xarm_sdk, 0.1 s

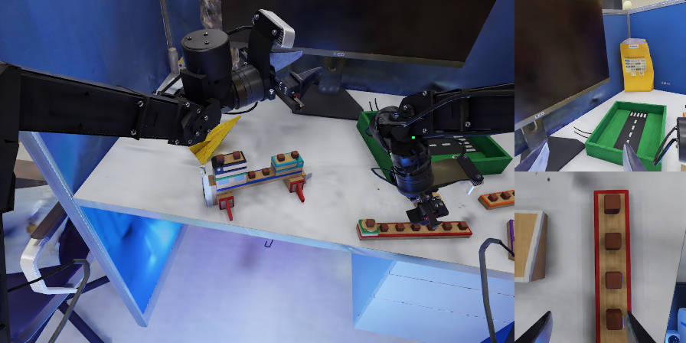R 331 -322 49, 2 -45 -89, -100 -2 -1, 53. L 454 -82 285, 52 -85 9, -84 -52 -14, 53. Camera -57 8 536, 71 -2 -71, 0 -100 3
right.set_servo_cartesian([331.4, -322.0, 49.2, -179.0, -27.0, -89.0])
right.set_gripper_position(509)
left.set_servo_cartesian([454.4, -82.5, 285.3, -55.5, -80.5, 177.1])
left.set_gripper_position(513)

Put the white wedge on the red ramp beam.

right.set_servo_cartesian([356.8, -336.8, 58.8, -180.6, -21.3, -89.2])
right.set_gripper_position(519)
left.set_servo_cartesian([454.4, -82.5, 285.3, -55.1, -80.4, 176.7])
left.set_gripper_position(519)
